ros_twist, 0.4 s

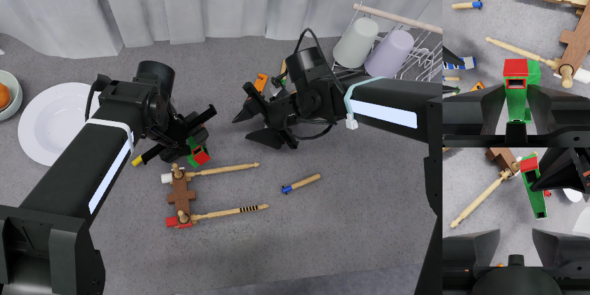R 432 -128 128, 25 64 -73, 63 46 62, 46. L 424 -26 116, -3 -42 -91, -16 90 -42, 26. Camera 157 6 756, 36 -11 -92, -29 -96 1

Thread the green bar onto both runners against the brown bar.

right_twist: {linear: {x: 0.018, y: 0.037, z: 0.001}, angular: {x: 0.06, y: -0.18, z: 0.18}}
right_gripper: {position: 0.046}
left_twist: {linear: {x: -0.028, y: -0.024, z: 0.004}, angular: {x: -0.19, y: 0.06, z: -0.17}}
left_gripper: {position: 0.000}
